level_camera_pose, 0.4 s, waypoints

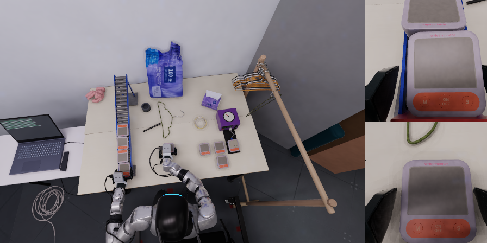R -112 1121 326, -2 64 77, 100 -1 3, 82. L -374 1082 185, -9 41 91, 100 2 9, 82. Camera 1145, -1 91 42, 100 2 0
R472780331498564577600499503082 L406771296491541591600502509082

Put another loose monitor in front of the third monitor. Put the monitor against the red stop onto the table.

R472782331498565576600500503057 L408771297491541591600501509057
